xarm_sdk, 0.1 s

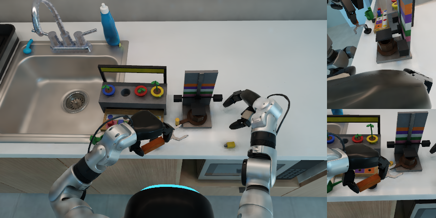R 391 -177 51, -18 86 -48, 96 5 -27, 93, tips -44 26 119, -49 131 116, -61 44 48. L 255 49 83, -38 -25 -89, 51 -86 2, 67, tips 43 46 124, 46 122 118, 60 45 47. Camera 2 -2 722, 51 4 -86, 5 -100 -2
right.set_servo_cartesian([390.8, -177.4, 51.1, -150.9, -56.5, 68.0])
right.set_gripper_position(822)
right.move_thumb(-43.6, 26.5, 119.2)
right.move_index(-48.7, 131.4, 116.0)
right.move_middle(-60.7, 44.1, 48.5)
left.set_servo_cartesian([255.1, 48.8, 83.3, 178.8, 26.8, 30.5])
left.set_gripper_position(577)
left.move_thumb(43.1, 45.9, 123.9)
left.move_index(46.3, 122.3, 118.3)
left.move_middle(60.3, 44.6, 47.5)

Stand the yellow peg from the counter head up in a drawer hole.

right.set_servo_cartesian([389.9, -178.5, 51.1, -150.8, -56.7, 68.0])
right.set_gripper_position(850)
right.move_thumb(-43.6, 27.1, 119.4)
right.move_index(-48.6, 131.0, 116.1)
left.set_servo_cartesian([255.5, 10.5, 70.6, 178.6, 26.3, 23.2])
left.set_gripper_position(469)
left.move_thumb(42.9, 46.6, 123.6)
left.move_index(46.4, 122.5, 118.3)
